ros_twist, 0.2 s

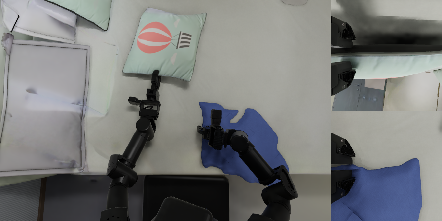R 413 -94 27, 27 21 -94, -3 -97 -22, 10. L 711 162 70, 96 -13 -24, 25 8 97, 23. Camera 304 1 1337, 16 9 -98, 2 -100 -8

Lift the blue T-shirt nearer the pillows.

right_twist: {linear: {x: -0.001, y: -0.001, z: -0.003}, angular: {x: 0.00, y: 0.00, z: 0.00}}
right_gripper: {position: 0.000}
left_twist: {linear: {x: 0.000, y: 0.000, z: 0.000}, angular: {x: 0.00, y: 0.00, z: 0.00}}
left_gripper: {position: 0.000}
